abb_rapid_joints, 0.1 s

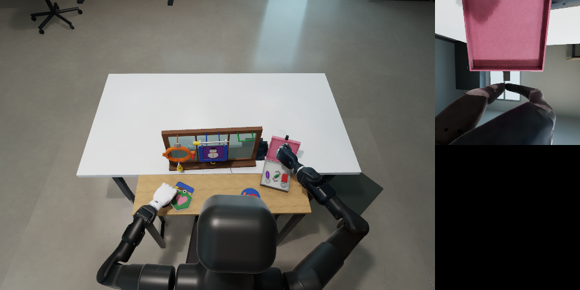R joints -52 -55 53 7 -95 -4 -4, 599 -272 182, 91 -22 -34, 24 97 0, 0, tips 1 97 165, 2 122 176, -12 97 120, -32 101 120, -51 103 118. L joints -8 44 -14 -17 52 -6 -23, 401 249 11, 25 -13 -96, 84 -46 28, 0, tips -13 116 153, -13 147 158, 5 116 106, 20 117 104, 41 119 104. Camera -81 41 1200, 56 1 -83, 3 -100 1
T_ROB_R: MoveAbsJ [-51.9,-55.2,53.1,6.8,-95.5,-3.9,-4.5], vmax, fine, tool0;
T_ROB_R: g_MoveTo 0.0;
T_ROB_R: Set_thumb [0.9,97.1,164.7];
T_ROB_R: Set_index [1.7,122.4,175.6];
T_ROB_R: Set_middle [-12.0,96.7,120.1];
T_ROB_R: Set_ring [-32.1,100.8,119.7];
T_ROB_R: Set_little [-50.6,103.1,118.4];
T_ROB_L: MoveAbsJ [-7.9,44.2,-13.9,-17.0,52.4,-5.8,-22.8], vmax, fine, tool0;
T_ROB_L: g_MoveTo 0.0;
T_ROB_L: Set_thumb [-12.8,116.4,152.8];
T_ROB_L: Set_index [-12.6,146.9,157.6];
T_ROB_L: Set_middle [4.7,115.9,106.3];
T_ROB_L: Set_ring [20.2,116.6,103.6];
T_ROB_L: Set_little [41.1,119.2,104.4];

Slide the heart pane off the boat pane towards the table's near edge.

T_ROB_R: Set_thumb [1.0,97.2,164.7];
T_ROB_R: Set_index [1.7,122.5,175.7];
T_ROB_L: MoveAbsJ [-7.5,43.1,-14.6,-17.7,53.6,-5.1,-23.5], vmax, fine, tool0;
T_ROB_L: Set_thumb [-12.8,116.1,152.9];
T_ROB_L: Set_index [-12.6,147.4,157.9];
